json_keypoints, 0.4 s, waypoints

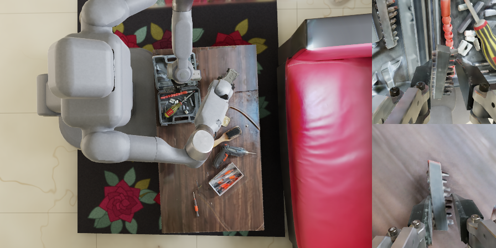R 479 67 29, 18 25 -95, 83 -56 1, 25. L 222 25 92, -14 -16 -98, 6 -99 15, 25. Camera 327 -140 1992, -3 0 -100, 100 -1 -3
{"right": {"points": [458.2, 37.7, 143.7, 460.5, 80.0, 29.1, 498.0, 54.6, 29.5]}, "left": {"points": [239.5, 43.6, 209.4, 223.7, 2.7, 95.4, 220.9, 47.1, 88.8]}}

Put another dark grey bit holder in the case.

{"right": {"points": [460.8, 38.3, 180.7, 473.3, 74.5, 66.6, 489.9, 63.3, 66.6]}, "left": {"points": [229.8, -20.9, 195.0, 207.2, -36.3, 77.7, 203.8, -16.6, 77.5]}}
